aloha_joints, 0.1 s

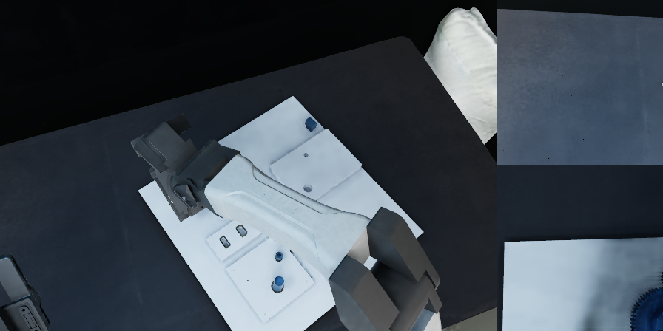R joints 29 130 109 -43 8 14, 452 -14 40, 45 10 -89, 23 -97 1, 31. L joints 0 71 69 -41 0 -1, 330 251 208, 73 0 -69, 1 -100 1, 74. Camera 148 7 755, 42 -18 -89, -37 -93 1
[0.005, 1.246, 1.210, -0.721, 0.000, -0.016, 1.00, 0.507, 2.269, 1.903, -0.744, 0.133, 0.245, 0.41]

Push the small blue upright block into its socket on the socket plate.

[0.005, 1.246, 1.210, -0.721, 0.000, -0.016, 1.00, 0.493, 2.314, 1.949, -0.748, 0.123, 0.234, 0.41]
